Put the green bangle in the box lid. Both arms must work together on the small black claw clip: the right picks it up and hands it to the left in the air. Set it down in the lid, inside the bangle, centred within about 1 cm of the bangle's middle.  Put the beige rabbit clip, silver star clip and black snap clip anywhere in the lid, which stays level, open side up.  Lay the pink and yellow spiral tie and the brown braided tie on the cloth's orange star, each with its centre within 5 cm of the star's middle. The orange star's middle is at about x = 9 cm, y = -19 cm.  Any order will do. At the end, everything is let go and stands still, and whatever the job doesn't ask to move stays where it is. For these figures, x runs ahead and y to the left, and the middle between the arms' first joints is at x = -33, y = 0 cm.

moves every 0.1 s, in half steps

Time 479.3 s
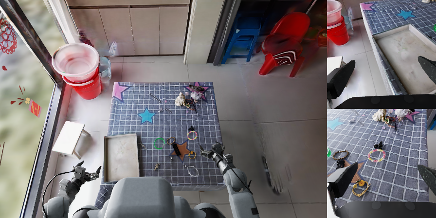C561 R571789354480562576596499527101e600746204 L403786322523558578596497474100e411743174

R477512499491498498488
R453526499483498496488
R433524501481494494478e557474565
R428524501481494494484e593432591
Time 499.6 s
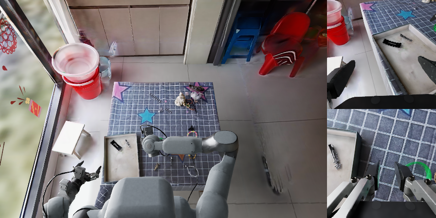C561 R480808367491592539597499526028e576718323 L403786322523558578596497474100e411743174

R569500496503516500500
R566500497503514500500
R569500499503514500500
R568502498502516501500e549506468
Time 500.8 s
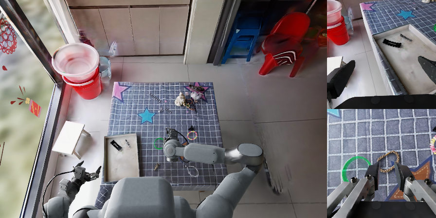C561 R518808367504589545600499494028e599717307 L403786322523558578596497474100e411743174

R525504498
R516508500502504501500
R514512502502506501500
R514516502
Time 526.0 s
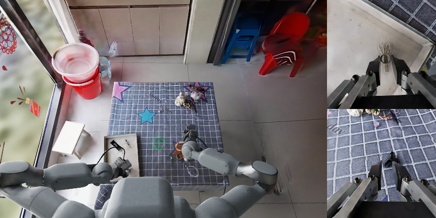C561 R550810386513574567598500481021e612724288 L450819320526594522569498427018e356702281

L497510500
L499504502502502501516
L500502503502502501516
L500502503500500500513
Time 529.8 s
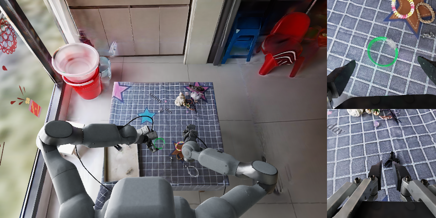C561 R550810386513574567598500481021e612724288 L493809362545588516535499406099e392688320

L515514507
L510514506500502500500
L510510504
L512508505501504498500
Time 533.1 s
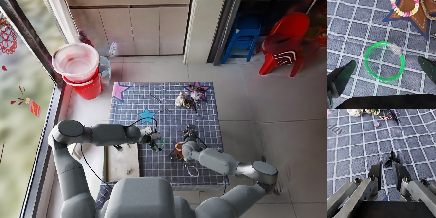C561 R550810386513574567598500481021e612724288 L498819365548587514528499404099e399695324

L502526501
L502516501
L499512502e498516499
L499506502499500502460e496512499
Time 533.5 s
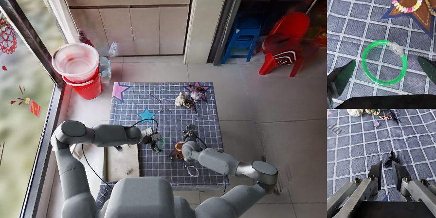C561 R550810386513574567598500481021e612724288 L499822365547587513528499404095e400698325

L497502500497500500460
L495498506500498500460
L493500505500498500460
L496500502500500500460
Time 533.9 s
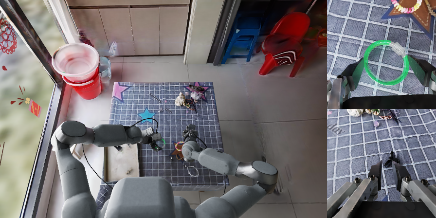C561 R550810386513574567598500481021e612724288 L499822365547587512528499404072e400699325

L494500500500500500460
L495484503
L495466503
L495438503
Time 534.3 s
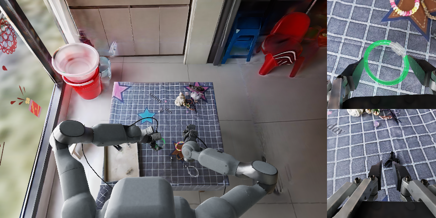C561 R550810386513574567598500481021e612724288 L499818365547587512528498404072e399696324

L496422502
L497448503
L499480502e485498493
L494500498e488508495
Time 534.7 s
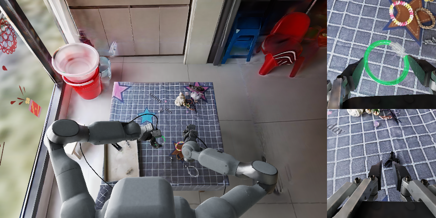C561 R550810386513574567598500481021e612724288 L499810366547587513527499404072e396691323

hold
hold
L497500500
L497500500
L497500500
L497500500
L497500500
L497500500
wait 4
L477492490500492500490
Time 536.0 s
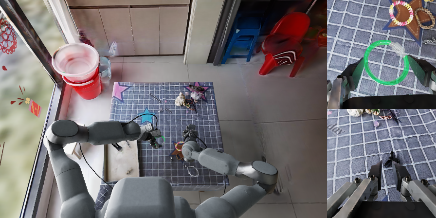C561 R550810386513574567598500481021e612724288 L498810365547587513529499404072e394692322

L453486481500484500490
L443486472500482500490
L442490466500482500490
L441494465500482500490
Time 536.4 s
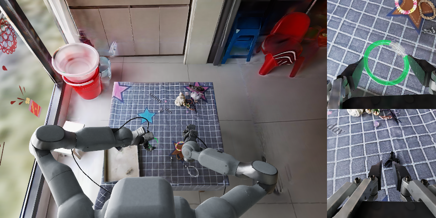C561 R550810386513574567598500481021e611725288 L486808360545587520542499409072e383691314

L441496467500482500490
R499500502500516500500 L441498467498482499490
R496500502500532500500 L442498469498480499490
R480500504502534501500 L440498469500480500490
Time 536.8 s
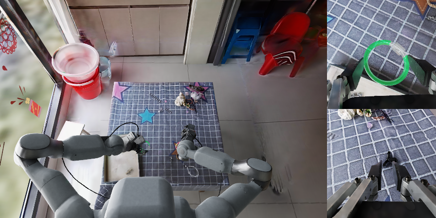C561 R550809386523573564594499466021e607728293 L472807354542587526555499416072e373691305

R488502505500536500500 L442498466500482500490
R492504503500536500500 L441500467500482500490
R490500505502536501500 L442498469500480500490
R492502503500538500500 L441498470500480500490
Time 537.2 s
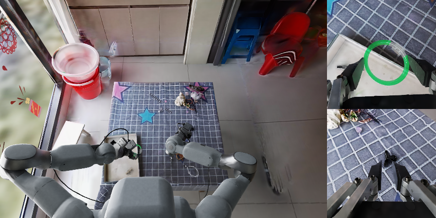C561 R548811385539574554581500441021e596733303 L459807348537587532566500425072e363691293

R490502505499538502500 L442498469498482499490e454514428
R501484520504518495500 L441504470498482499490e458518426
R510482519505502494500 L443510472500480500490
R507500501e494480510 L469508481500488500490
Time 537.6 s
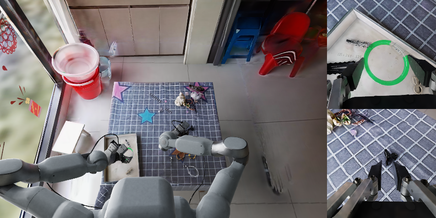C561 R548810386546574549573500432021e587721316 L448808343533587536575500434072e356694280

Re492480512 L478520483498492499490
R499496504 L475528489501490498490
L471534485499488502490
L482522490499494502490
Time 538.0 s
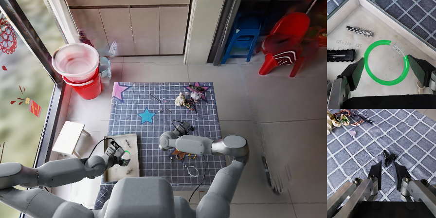C561 R548810386546573550573500432021e587718317 L444812340531587538579499438072e355696278

L491518498
Re492486509 L493522502
Re491484511 L494524500
R500496503 L500520500
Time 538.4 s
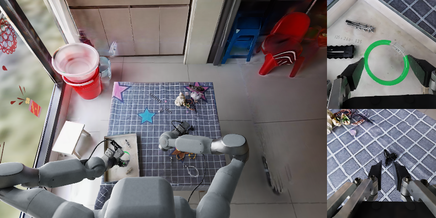C561 R548810386546573550573500432021e586716318 L442816340530587539580499439072e355697278

L500518500
L500516500e502512504
L500516500e500514503
L500514503
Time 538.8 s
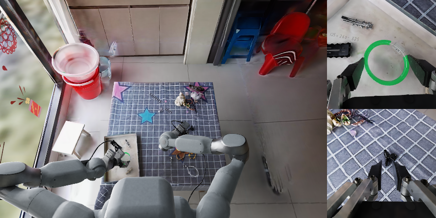C561 R548810386546573550573500432021e586716318 L442819339530587538579499439072e355699279

Re493486508 L497512503
Re493486508 L500506503500500500521
R500496503 L503502503500500500521
L503500503500502500517
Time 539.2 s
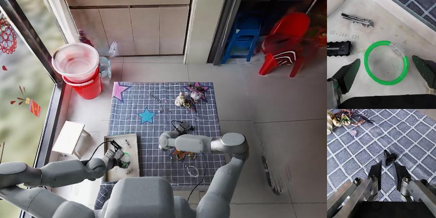C561 R548810386546573550573500432021e585714319 L442820339530587538580499439088e355699280

L503500503500502500506
hold
hold
hold
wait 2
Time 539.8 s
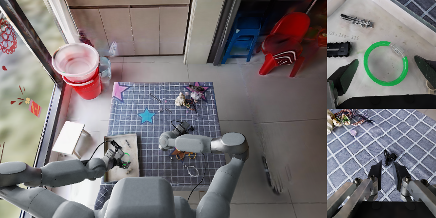C561 R548810386546573550573500432021e585714319 L442820340531587538579499439092e355699280

hold
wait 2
R503514505
R508528509
R513540509
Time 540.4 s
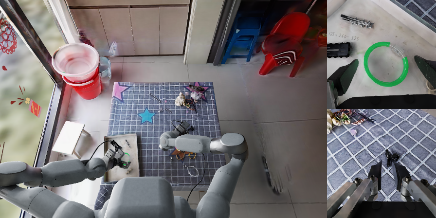C561 R548813388546573550574501432021e585716319 L442820340531587538579499439092e356699280

R515542510
R513538509
R512532505
R509526502
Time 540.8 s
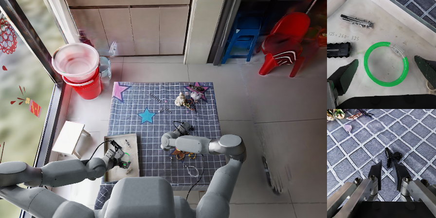C561 R550819390546573550573501432021e584720318 L442820340531587538579499439092e356699280

R507524504
R506518502
R504512501
R501508498498500499480
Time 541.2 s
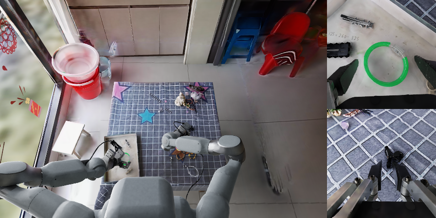C561 R551822391546573550573500432021e583721318 L442820340531587538579499439092e356699280

R501506498498500499480
R501504498498500499489
R503504497
R500504497
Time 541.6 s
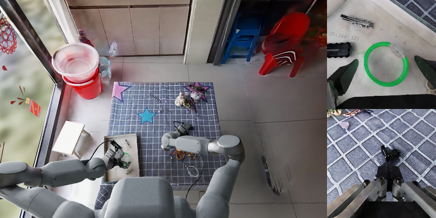C561 R551822391546573550573500432003e583721319 L442820340531587538579499439092e356699280

R500504497
R503486497
R503468497
R502440501
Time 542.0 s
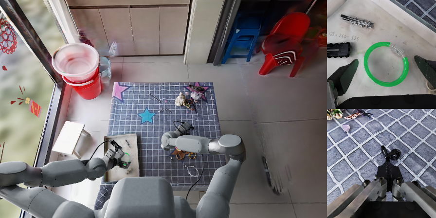C561 R551818390547573549573499432003e584719318 L442820340531587538579499439092e356699280

R500424503e526470491
R499450504e519486493
R497484503
hold
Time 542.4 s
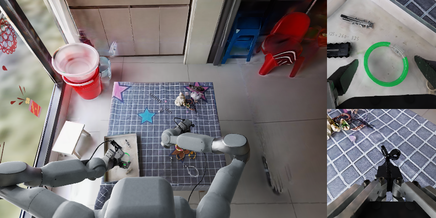C561 R551810390547573550573499432003e587716318 L442820340531587538579499439092e356699280

hold
hold
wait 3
R482498487500484500498 L500488500
R464496474500470500498 L500474500
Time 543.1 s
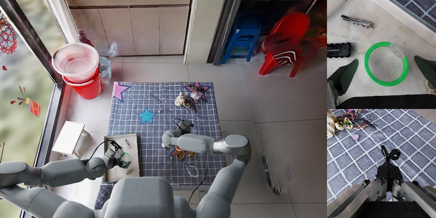C561 R549809389543573553578500438003e589715316 L442819340530587538579499439092e355699279

R458498463499464502498 L501462498
R454496465499462502498 L500456500
R456496465500462500498 L503456500501506498500
R456496465500462500498 L504456501501512498500
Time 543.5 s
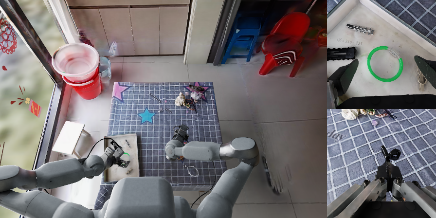C561 R540809383526573563592500461003e595713312 L443811339532588536577499436092e353696274

R459498462498464499498 L503456503500516500500
R459496465498464499498 L502456504502520501500
R456496465500464500498 L508458507502520501500
R461496466500464500498 L513460506500518500500
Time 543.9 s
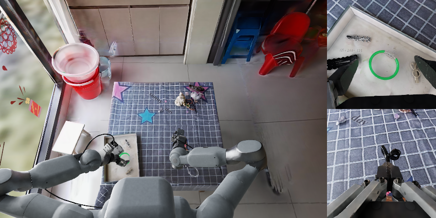C561 R531808376509573568599500487003e600710308 L444804339536588531566499425092e352693271

R460498463497464500498e532494469 L522464508502520501500
R462496464500464500498e532494467 L523468510502520501500
R459496465500464500498 L531476511500520503483
R459498462497464500498 L532482512500520503483
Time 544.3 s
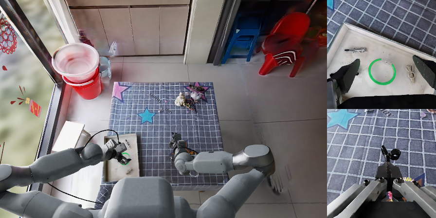C561 R522807369490573567599500515003e606707302 L450798341539589525555499416083e354689275

R459494467500464500498 L536488510502522501475
R462496467500466500498 L536492510500522503483e528468553
R464498466498466499498e521492473 L537494509499520502477e536462560
R462496467500464500498e521494473 L535496512500520503484
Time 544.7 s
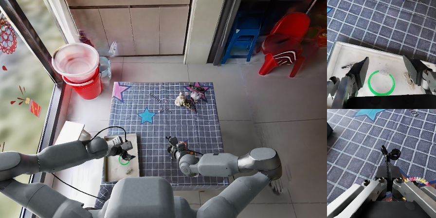C561 R513806363472573562591499541003e610704298 L459796342541589518541499409055e360684286

R461494469500464500498 L532500509500520503478
R462496467500466500498 L537498509500522503484
R462494470500466500498 L537498509500522503477
R464498469500464500498 L539498510500522500484
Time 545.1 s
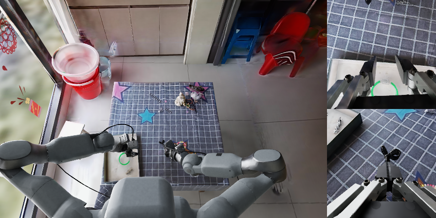C561 R503805355456573552577500564003e612702296 L467796344542590511525500403029e367680296

R465496473501464498498e507494492 L537500509500520500488e546472548
R468498473500466497498e504496495 L536500510500520503494e550470549
R466494476500470500498 L530500508499520504500
R470494482502474501498 L526498509500516503500
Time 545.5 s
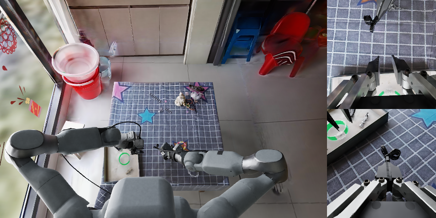C561 R496804349445573540559500581003e612701295 L474796345542591504511499401020e375676305

R476498485500478500498 L523498510500512500500
R490502494500488500498 L515500505500506500500
R491498495501490498498 L510502504500506500500
R489500491501488498498 L513500500500508500500e521488513
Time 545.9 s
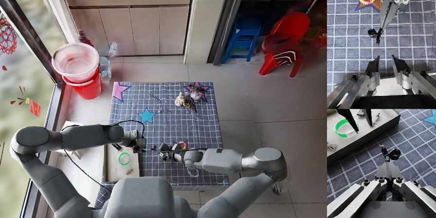C561 R492804346441573534550500587003e611700297 L477796346542591501505499400020e379675308

R488498492500490500498 L511500502500506500500e522486514
R491500495500492500498 L509500502500506500500
R490500494500490500498 L509500502
R490500494500490500498 L509500502500504500500
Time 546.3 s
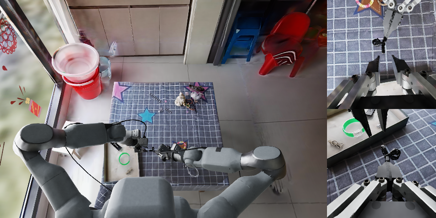C561 R490804344439573530544500590003e610699298 L479796346542591500502499400020e382674310

R491500495500492500498 L510500501499506502500
R493500496500494500498 L507500501
L504500501
Re503506497
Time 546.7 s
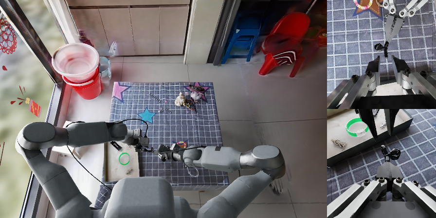C561 R489804343438573528540500591003e610699299 L481796346541591499500499400020e384673311

Re503506497
hold
hold
hold
L504512498
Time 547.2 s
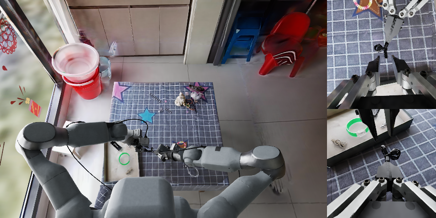C561 R489804343438573528540500591003e610699298 L481796346541591499500499400020e384674311

L507520495501498498500
L507520495
L505516494
L505514497
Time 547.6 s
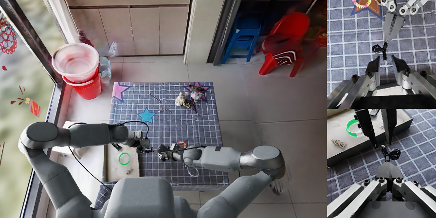C561 R489804344438573528540500591003e610699298 L482800346542591499500499400020e385676313

L506512500
L507512501
L507512501
L506510500
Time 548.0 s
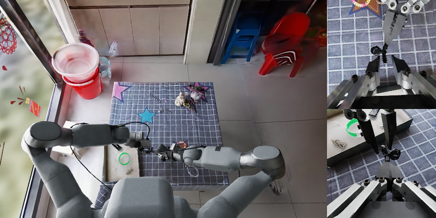C561 R489804344438573528540500591003e610699298 L483802346542591499500499400020e386678314

L503506500500498500480
L502502501500498500480
L502500501500500500490
hold
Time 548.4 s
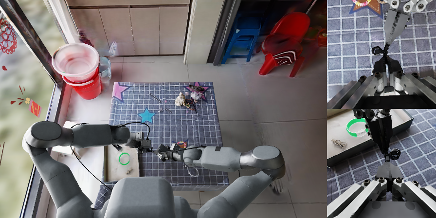C561 R489804343438573527540500592003e610699298 L483803346541591500501499400003e386678314

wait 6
R500500500500500500516
R500500500500500500516
R500500500500500500512
hold
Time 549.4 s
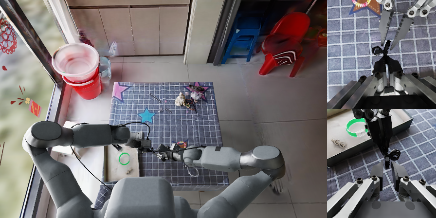C561 R489804344438573528540500591017e610699298 L483802346542591500501499400003e386678314

hold
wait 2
R517484493 L489500498
R533468486 L477500496
R544464480 L461500493
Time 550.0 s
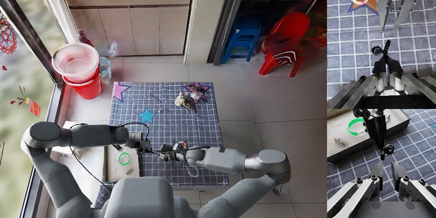C561 R494800342438573528541500591017e614697292 L481803345542591499500499400003e385678313

R546466474 L450500494
R552474474 L440500490500502500498
R552478474 L433500489
R555482473e535508408 L428502491500502500498e447508451
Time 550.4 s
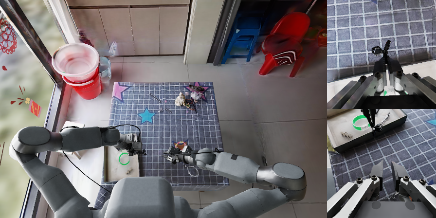C561 R505795337438573527540500592017e622695276 L469803343541591498498499400003e377676306

R556484472e531512403 L428502488e445512447
R553484475 L431500488500500500498
R553484475 L430500487500502500498
R532492485 L430500489500502500498
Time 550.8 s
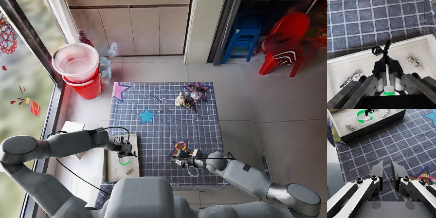C561 R516792332438573528540500591017e627697259 L455804339541591497495499400003e368678297

R508498497 L427504490500502500498
R497498497 L431518494e463522454
L437530496500500500498e468530464
L464522495
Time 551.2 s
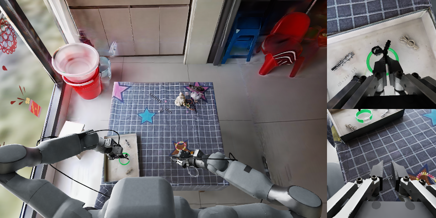C561 R516792332438573528541500591017e627697257 L443807337541591496493499400003e363681290

L480526501
L486534501
L483538498500502500498
L489524498
